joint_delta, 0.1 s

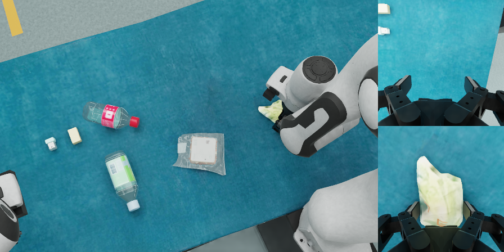R joints -21 8 7 -170 -23 178 -64, 306 -292 11, 0 0 -100, 46 -89 0, 71. L joints 18 -26 15 -159 9 134 71, 305 441 200, -1 -1 -100, -100 1 1, 85. Camera 60 100 1191, 27 -10 -96, -39 -92 -1

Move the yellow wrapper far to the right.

R501501497500497501501460 L500500500500500500500499
